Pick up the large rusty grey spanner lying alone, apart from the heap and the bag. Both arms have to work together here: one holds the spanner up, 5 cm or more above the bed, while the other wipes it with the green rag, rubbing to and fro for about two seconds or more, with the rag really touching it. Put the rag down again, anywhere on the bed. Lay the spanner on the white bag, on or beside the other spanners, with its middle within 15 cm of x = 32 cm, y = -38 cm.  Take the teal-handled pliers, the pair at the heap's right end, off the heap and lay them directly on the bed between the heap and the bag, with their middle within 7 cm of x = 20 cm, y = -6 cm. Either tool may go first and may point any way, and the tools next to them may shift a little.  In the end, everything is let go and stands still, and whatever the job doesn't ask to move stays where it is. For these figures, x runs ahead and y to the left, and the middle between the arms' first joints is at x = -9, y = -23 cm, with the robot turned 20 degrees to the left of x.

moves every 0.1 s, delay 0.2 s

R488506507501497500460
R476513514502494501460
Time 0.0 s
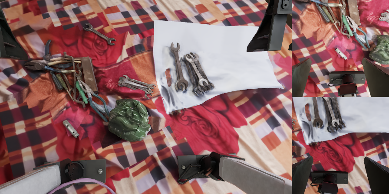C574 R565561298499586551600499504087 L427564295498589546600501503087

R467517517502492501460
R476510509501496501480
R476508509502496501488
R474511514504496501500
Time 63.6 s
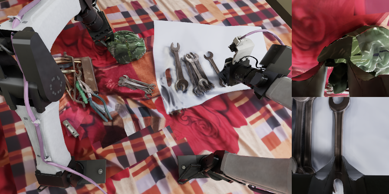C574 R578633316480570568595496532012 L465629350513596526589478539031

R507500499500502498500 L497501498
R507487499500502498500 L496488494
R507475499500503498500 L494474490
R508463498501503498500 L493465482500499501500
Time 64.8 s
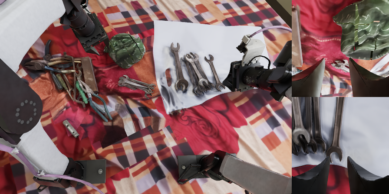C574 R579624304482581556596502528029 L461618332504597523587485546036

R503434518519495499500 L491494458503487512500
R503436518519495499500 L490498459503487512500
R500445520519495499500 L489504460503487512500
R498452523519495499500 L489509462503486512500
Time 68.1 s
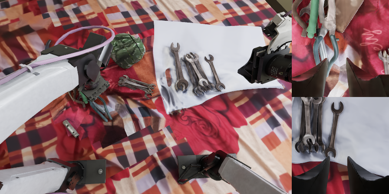C574 R581604307481572567595496532029 L455629294469593518568508573031

L502525493492500495500
L501521494494500497500
L500521495495500498500
L499517494495500498500
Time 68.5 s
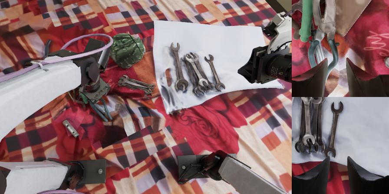C574 R581604307481572567595496532029 L456636293473596513567509574031

L499513494494500498500
L499510495495500498490
L499510496495500499490
L499509496495500499487
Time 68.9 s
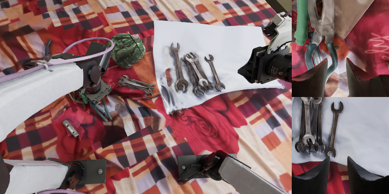C574 R581604307481572567595496532029 L456639293474596512567509574029

L498509496495500499492
L499509496496500499490
L499509496496500498494
L500507497497500498488
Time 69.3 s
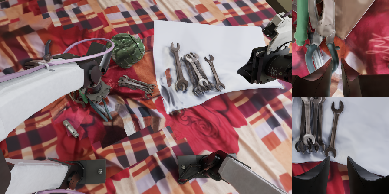C574 R581604307481572567595496532029 L456639292474596511567510574013

L500507498497501498489
L500506498497501499490
L500506498
L500497498
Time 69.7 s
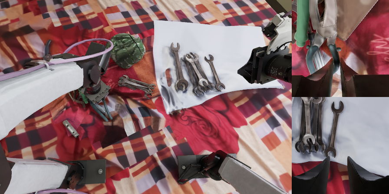C574 R581604307481572567595496532029 L456640292475596510566510574011

L500487498
L500478499
L501470505
L503463512504500499490
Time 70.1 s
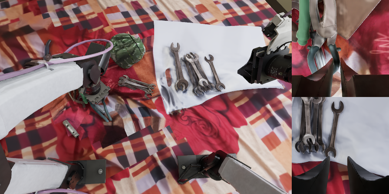C574 R581604307481572567595496532029 L455639290474596507567513573011

L503457516507500498490
L503464517509500498490
L503473516509500498490
L502481512507500499490
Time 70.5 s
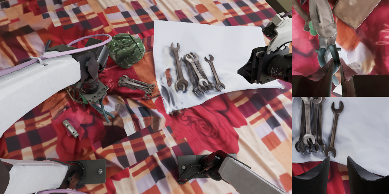C574 R581604307481572567595496532029 L455633289474597502567516573011

L501483511506500499490
L501483511506500499490
L501483511506500499490
L501485510506500499490
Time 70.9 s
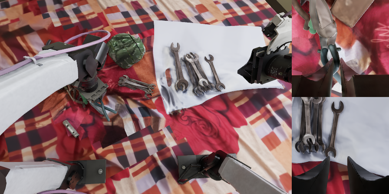C574 R581604307481572567595496532029 L455631290475597504567515573011

L501489507504500500490
L499495502
hold
hold
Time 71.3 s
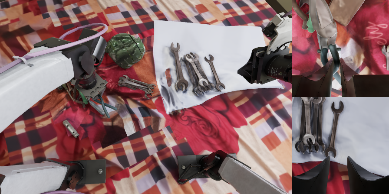C574 R581604307481572567595496532029 L456627292476597509567510574011

hold
L514502504500499498490
L529505507500499495490
L536507509500497494490
L544514505497497492490
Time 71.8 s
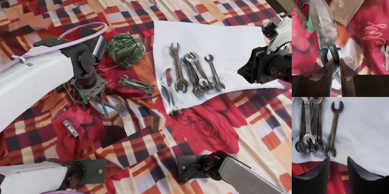C574 R581604307481572567595496532029 L456627292476597509567510574011

L546517504496496491490
L541516503496496492490
L538518504497496492490
L534520504497496492490
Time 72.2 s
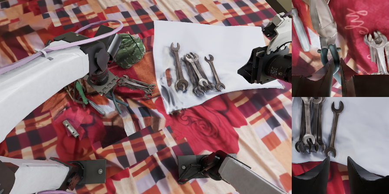C574 R581604307481572567595496532029 L468628296481598510567505574011

L528519501497496494490
L521521498496497495490
L516522498497498496490
L512523497497499497490
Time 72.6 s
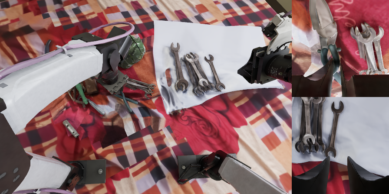C574 R581604307481572567595496532029 L475631297486599509565502576011

L509520493496499498490
L507521490495500499490
L506523488494500499490
L506526487494500499490
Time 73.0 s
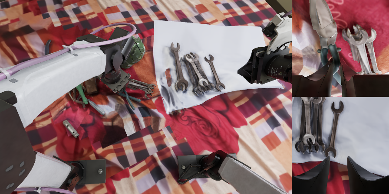C574 R581604307481572567595496532029 L477633300488599512564499577011

L505527485493500500490
L504527483493500500490
L504526483493500500490
L503522484493500500490
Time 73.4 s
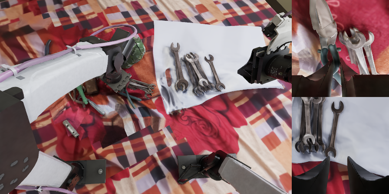C574 R581604307481572567595496532029 L478636301489599512564498577011

L503520484493500500490
L504519484494500499490
L504518485494500499490
L503518484493500500490
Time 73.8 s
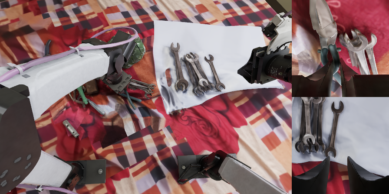C574 R581604307481572567595496532029 L478637301488599512564498577011

L503517484493500500490
L503515486494500500490
L502510490496500500490
L500508493
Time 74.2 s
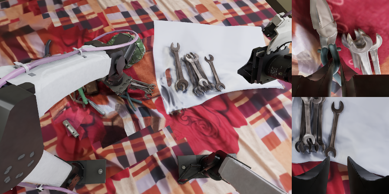C574 R581604307481572567595496532029 L479639299489599509564500577011

L500507493
L500506494
L499506494
L499506494
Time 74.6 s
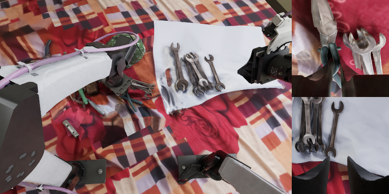C574 R581604307481572567595496532029 L479640299489599509563500577011

L499506494
L499506494
L499506494
L499506494
L499506494
L499506494
L499506494
L499503495
L499501495
L499501495498500501514
L500501496499500501513
L500501497499500500510
hold
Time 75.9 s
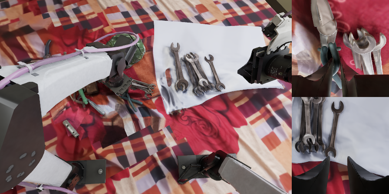C574 R581604307481572567595496532029 L479640298489599508563501577017

hold
L498499499
L498498499
L499497499
L499482500
L499467501501500501500
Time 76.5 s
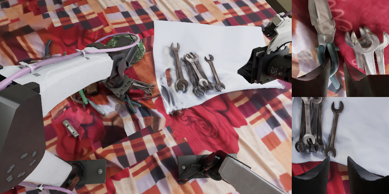C574 R581604307481572567595496532029 L479640297489599507564501577022

L499450506504500502500
L503434521513500502500
L501420529520500505500
L497415531524500509500
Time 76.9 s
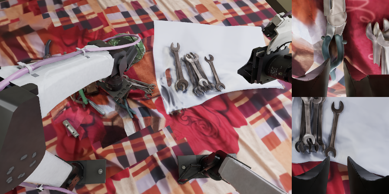C574 R581604307481572567595496532029 L477636291484599497564513576022

L496435529522499507500
L497457526519499503500
L496473520513498501500
L497476517511499500500
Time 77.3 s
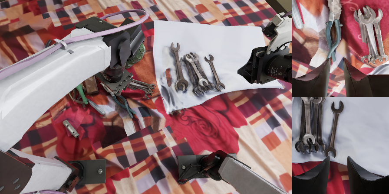C574 R581604307481572567595496532029 L478620294477597507565510575022

L498476516510499499500
L499476515510499499500
L499478513509499499500
L499484509506499499500
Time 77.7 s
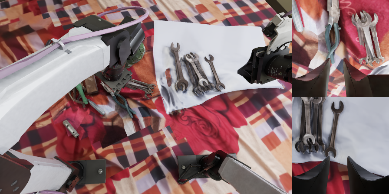C574 R581604307481572567595496532029 L477618296475596512564507576022

L498493505503499500500
L499500502
hold
hold
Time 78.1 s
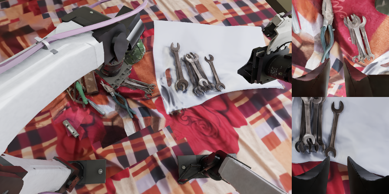C574 R581604307481572567595496532029 L477613299476595518564501577022

hold
L500516496498501497500
L499530492496503494500
L497543484493504493500
L494547479490505492500
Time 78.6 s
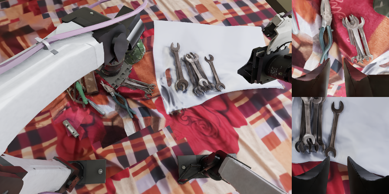C574 R581604307481572567595496532029 L478614299477595520564499577022

L497543480490506491500
L498540482490507490500
L499536484490507491500
L499535484490506493500
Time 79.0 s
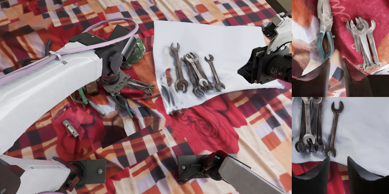C574 R581604307481572567595496532029 L476627297485597517566497575022

L499533484491505496500
L498532484491504498500
L497530485492503499500
L497529487493502499500
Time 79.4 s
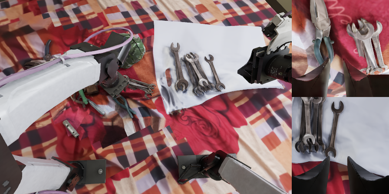C574 R581604307481572567595496532029 L477634297492599515568495573022

L497525486493502499500
L496520486493502500500
L495519485493501500496
L495520485493501500500
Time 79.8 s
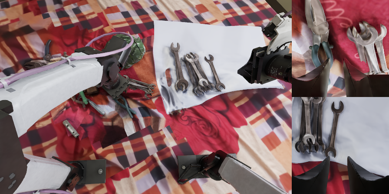C574 R581604307481572567595496532029 L477637297493599515569494572022

L495520485493501501491
L495519484492501501493
L495519484493501501492
L495519485493501501495
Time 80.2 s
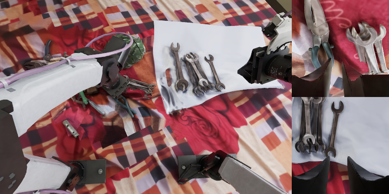C574 R581604307481572567595496532029 L477637297494599515569493572015

L495519485493501501489
L496519485493501501492
L496518486493501501500
L497512490495501501500
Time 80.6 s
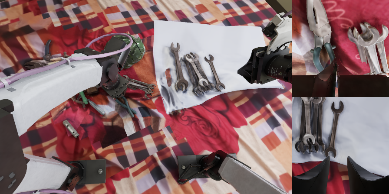C574 R581604307481572567595496532029 L477639296494599513569494572000

L498501493497501500500
L498492494
L498487496498503500500
L499482501500506500500
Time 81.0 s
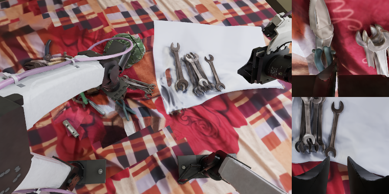C574 R581604307481572567595496532029 L476641294493599510570498572000

L501481509503512499500
L501480515505516498500
L500482517506521498500
L499484518506524498500
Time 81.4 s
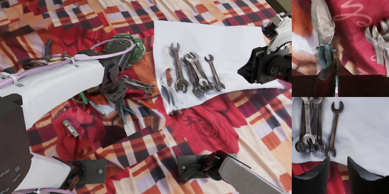C574 R581604307481572567595496532029 L475640292491599506574502567000

L499485517506525498500
L498486519506526498500
L500486517506519498500
L500487517506520499500
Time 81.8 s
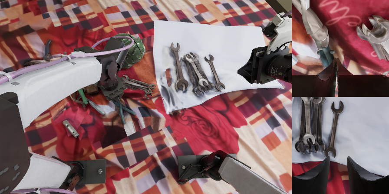C574 R581604307481572567595496532029 L473639293494599508587502549000

L500488518506521499500
L501488517506517499500
L502489515505511498500
L504490513505506498500
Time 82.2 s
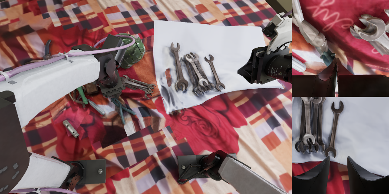C574 R581604307481572567595496532029 L472638295495599510594501534000

L504490513505503498500
L505490513505501498500
L505490513504501497500
L504491511504500498500
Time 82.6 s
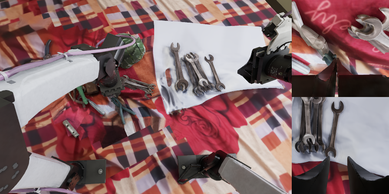C574 R581604307481572567595496532029 L472638295496599512597501525000

L503493507503500498500
L501496503
L501496502
L501496502
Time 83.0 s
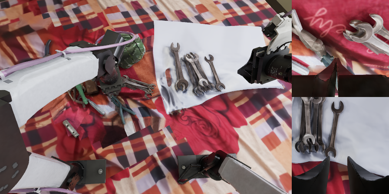C574 R581604307481572567595496532029 L472637298497599514597499525000

L501496501
L501497501
hold
hold
hold
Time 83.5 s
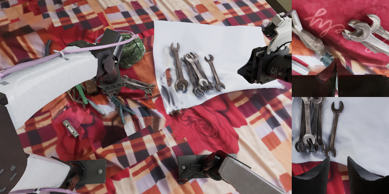C574 R581604307481572567595496532029 L473636298498599515597498525000

hold
L500500494499494500540
L500499489498488500540
L500498483498482499529
L499500477496479500500
L498504471494478500500
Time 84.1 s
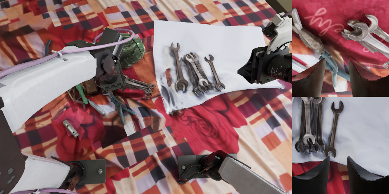C574 R581604307481572567595496532029 L473634299498599517595496530040

L497508470493477500500
L497508469493477501500
L498507469493478501500
L499515474494484501500
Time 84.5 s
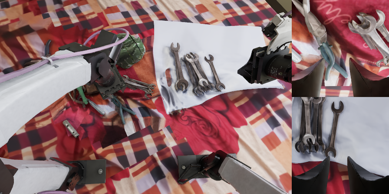C574 R581604307481572567595496532029 L473632295498599515587494549042

L498523480495490502500
L497525483495495503500
L497525484494498503500
L497526484494499504500
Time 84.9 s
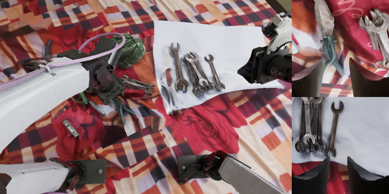C574 R581604307481572567595496532029 L473633292498599514578493562042

L496527483493500504500
L495528481492500504500
L495527481492500504500
L495527481493500504500
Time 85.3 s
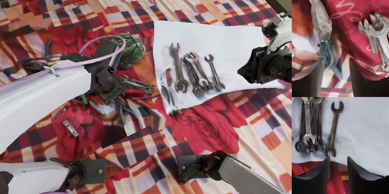C574 R581604307481572567595496532029 L474636292498599516577491563042

L495525481493500504500
L495522481492500504500
L494522480492500504500
L495522480492500504489
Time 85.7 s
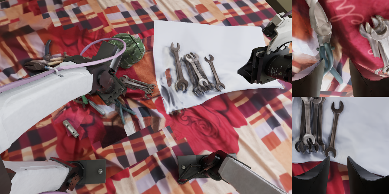C574 R581604307481572567595496532029 L474638292498599516577491563042

L495523480492500504489
L495523481492500504485
L496522482493499504490
L497522483493499503485
